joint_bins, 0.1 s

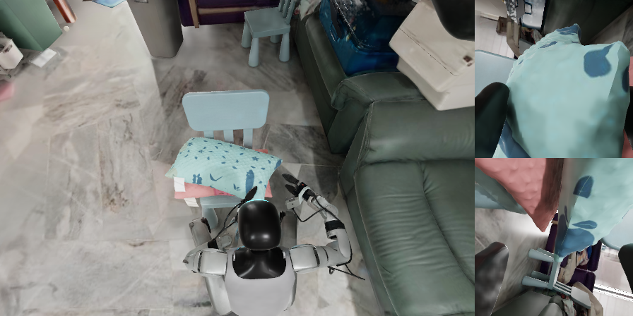R joints -26 -56 0 4 -42 -36 11, 346 -157 421, 74 63 -24, 12 23 97, 78. L joints -31 30 -54 -38 61 41 -12, 281 -23 446, 83 -55 -3, -14 -16 -98, 68. Camera -152 49 1418, 53 0 -85, -4 -100 -3

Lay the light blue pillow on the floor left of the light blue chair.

128 128 128 127 129 129 129 255 129 129 128 127 128 127 128 95
